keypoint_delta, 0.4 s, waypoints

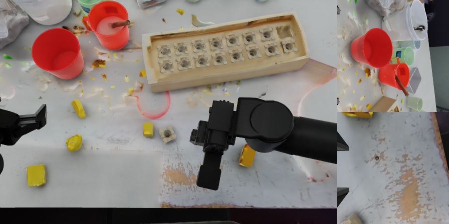R 104 792 127, 0 100 0, -98 0 21, 55. L -339 650 209, 19 57 80, 97 4 -25, 107. Camera 857, -1 97 26, 100 1 0

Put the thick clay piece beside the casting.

R618506470503500488500500510
